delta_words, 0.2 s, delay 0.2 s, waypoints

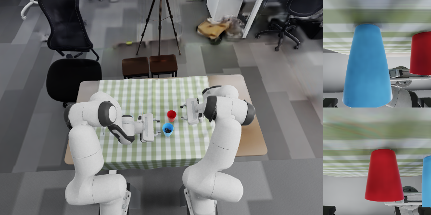R 128 1173 619, -97 25 -1, 1 -2 -100, 78. L -42 1160 498, 99 11 7, -7 -1 100, 78. Camera 1261, -2 87 49, 100 2 0

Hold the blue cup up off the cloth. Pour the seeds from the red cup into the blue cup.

R left 4 up 10 near 11 tipright 1 L left 3 up 10 near 12 tipnear 2 cw 1 tipleft 1 close 1
